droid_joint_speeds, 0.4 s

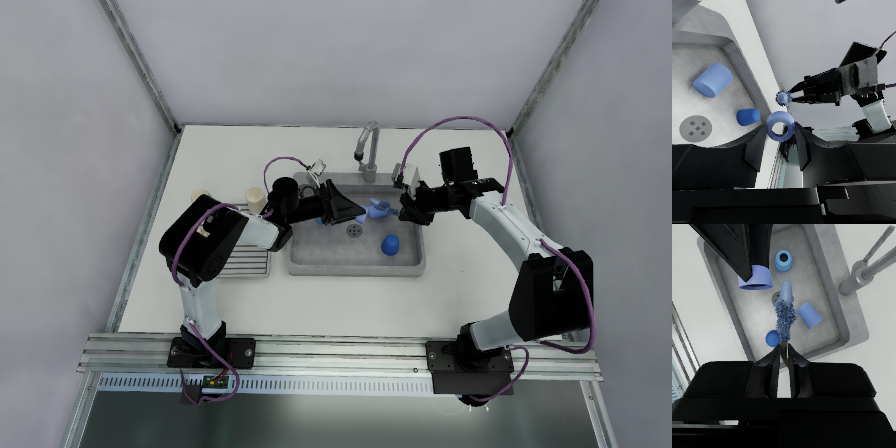R joints 12 84 61 -35 -39 -47, 316 -150 150, 27 70 -66, 94 -34 3, 11. L joints -30 109 45 59 41 -65, 319 -38 156, 32 -95 -7, -32 -17 93, 43. Camera -169 15 931, 50 0 -86, 1 -100 1

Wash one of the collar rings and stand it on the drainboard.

[0.15, -0.09, -0.10, -0.01, 0.01, 0.00, 1.00, 0.00, 0.00, 0.00, 0.00, 0.00, 0.00, 1.00]
